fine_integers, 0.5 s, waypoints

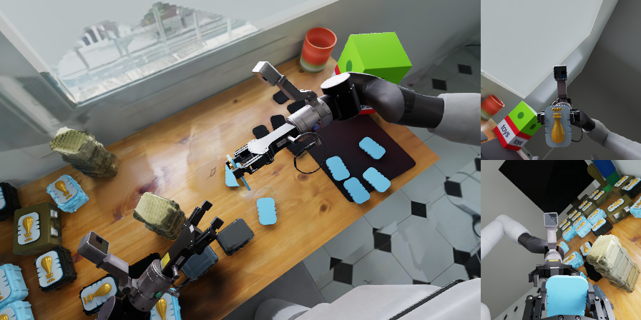R 369 -21 298, -6 98 -17, 71 -8 -70, 50. L 316 68 260, 32 -89 31, -71 -1 70, 70. Camera 181 80 772, 37 -21 -90, -48 -88 1
36908,-2100,29840,-16221,-7218,-5232,4952,31576,6770,26032,12842,-2534,9364,7011

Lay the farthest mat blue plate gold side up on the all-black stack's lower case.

36421,-84,30312,-15703,-6909,-5333,2847,32000,5721,26569,12429,-2102,9398,7012
